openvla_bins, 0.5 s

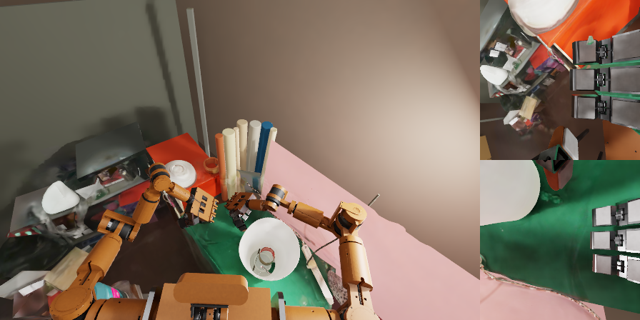R 25 354 1174, 51 85 14, -21 28 -94, 61, tips -133 -48 135, -161 -117 131, -138 -145 128, -116 -172 116. L -270 280 1036, -91 21 36, 31 -24 92, 24, tips -134 65 124, -121 94 122, -97 119 121, -73 143 110. Camera 1210, 3 -66 -75

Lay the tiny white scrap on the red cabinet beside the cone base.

128 128 128 128 128 128 135 128 128 128 128 128 128 128 128 128 128 128 128 136 118 140 128 124 121 50 128 128 128 128 128 128 128 128 128 128 128 128
